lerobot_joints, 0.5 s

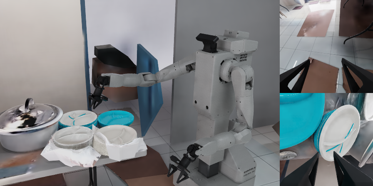R joints -53 -40 34 63 37 10 70, 821 -397 117, 50 14 -86, 82 24 51, 41. L joints -6 8 0 -97 0 40 0, 596 285 -155, 78 8 -62, -2 -99 -15, 89. Torso joints -450. Base. Camera 1518 1412 922, -49 -80 -34, -85 52 0
{"right_j1.pos": -53.1, "right_j2.pos": -40.0, "right_j3.pos": 34.5, "right_j4.pos": 63.3, "right_j5.pos": 37.0, "right_j6.pos": 10.1, "right_j7.pos": 69.6, "right_grip.pos": 45, "left_j1.pos": -5.7, "left_j2.pos": 8.5, "left_j3.pos": -0.3, "left_j4.pos": -96.8, "left_j5.pos": -0.3, "left_j6.pos": 40.0, "left_j7.pos": 0.1, "left_grip.pos": 99, "t1.pos": -450.0, "forward.pos": 0.0, "left.pos": 0.0, "turn_left.pos": 0.0}

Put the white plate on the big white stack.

{"right_j1.pos": -52.7, "right_j2.pos": -40.0, "right_j3.pos": 34.7, "right_j4.pos": 63.2, "right_j5.pos": 37.0, "right_j6.pos": 10.3, "right_j7.pos": 69.8, "right_grip.pos": 46, "left_j1.pos": -5.7, "left_j2.pos": 8.5, "left_j3.pos": -0.3, "left_j4.pos": -96.8, "left_j5.pos": -0.3, "left_j6.pos": 40.0, "left_j7.pos": 0.1, "left_grip.pos": 99, "t1.pos": -450.0, "forward.pos": 0.0, "left.pos": 0.0, "turn_left.pos": 0.0}
